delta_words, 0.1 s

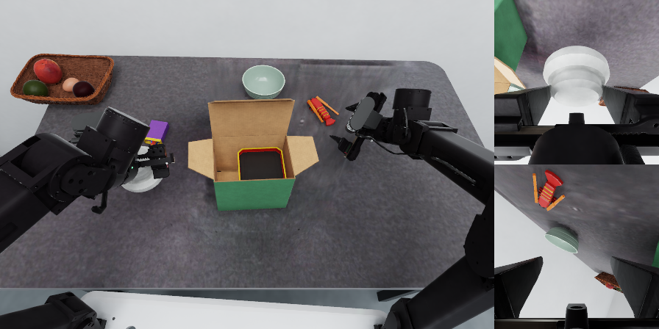R 257 578 485, -46 61 64, -50 42 -76, 82. L -208 501 307, -7 81 58, -99 3 -16, 72. Camera 717, 2 85 53, 100 -3 0

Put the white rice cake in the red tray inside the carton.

R right 31 down 28 away 41 tipnear 1 cw 12 tipleft 16 open 3 L right 0 tipaway 0 close 41
